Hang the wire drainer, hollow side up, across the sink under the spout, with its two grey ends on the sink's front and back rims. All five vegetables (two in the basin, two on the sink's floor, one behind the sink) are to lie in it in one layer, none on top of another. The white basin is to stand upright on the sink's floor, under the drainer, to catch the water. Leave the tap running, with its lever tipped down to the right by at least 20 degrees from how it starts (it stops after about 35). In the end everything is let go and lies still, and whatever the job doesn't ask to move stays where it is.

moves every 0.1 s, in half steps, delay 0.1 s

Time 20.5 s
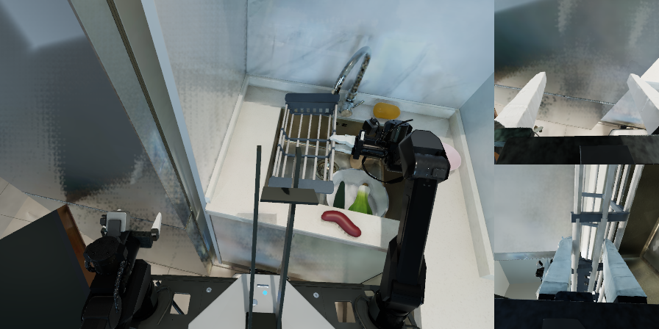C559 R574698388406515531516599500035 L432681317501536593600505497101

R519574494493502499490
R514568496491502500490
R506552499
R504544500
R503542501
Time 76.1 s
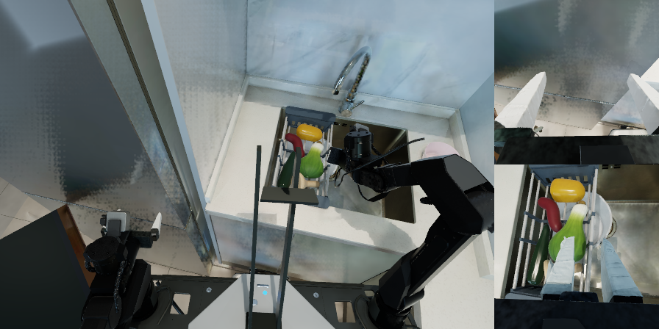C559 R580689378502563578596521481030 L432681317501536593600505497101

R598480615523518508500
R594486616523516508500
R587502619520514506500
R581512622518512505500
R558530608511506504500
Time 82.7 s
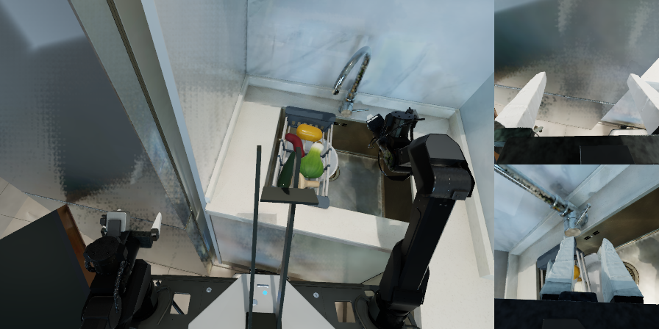C559 R610688404508544589565565462031 L432681317501536593600505497101

hold
hold
hold
hold
hold
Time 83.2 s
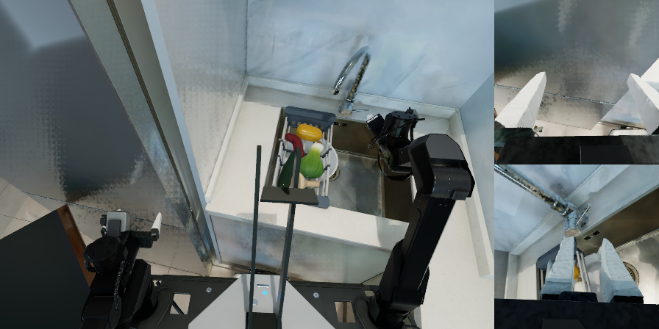C559 R610688404508544589565566462031 L432681317501536593600505497101

hold
hold
hold
hold
hold
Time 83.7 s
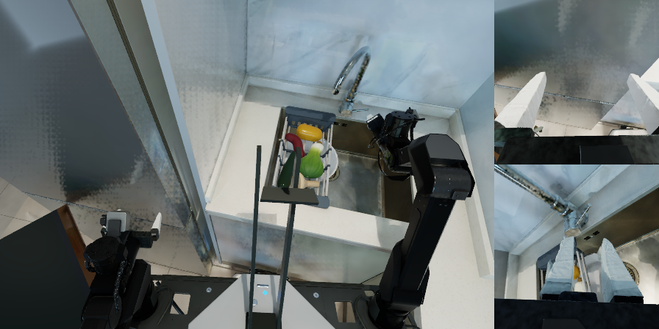C559 R610688404508544589565566462031 L432681317501536593600505497101

done
